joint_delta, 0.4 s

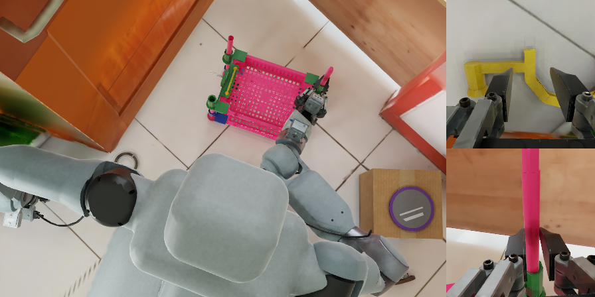R joints -51 62 -34 98 37 7 66, 513 -110 285, 95 -14 -26, -14 -99 1, 15. L joints 134 -5 -1 -88 82 16 -1, -76 557 79, 8 2 -100, -21 98 0, 37. Camera 1 -3 1792, 15 6 -99, 37 -93 0

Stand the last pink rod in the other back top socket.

R493505494480490522495485 L500500500500500500500501
